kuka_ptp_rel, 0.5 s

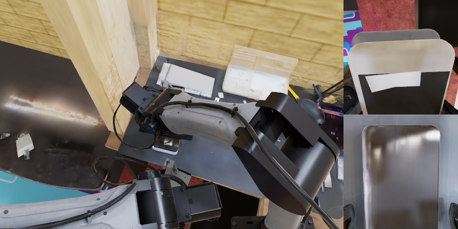R joints 50 109 68 -39 20 60, 282 15 23, 35 -10 -93, -21 -98 3, 94. L joints -80 74 49 -65 0 -56, 35 38 85, 0 0 -100, -41 -91 0, 60. Camera 0 15 703, 42 -1 -91, -2 -100 0

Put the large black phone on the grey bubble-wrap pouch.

R: PTP_REL {A1 0.00, A2 0.05, A3 0.03, A4 -0.03, A5 0.00, A6 -0.10}
R: GRIP(32.7)
L: GRIP(19.6)
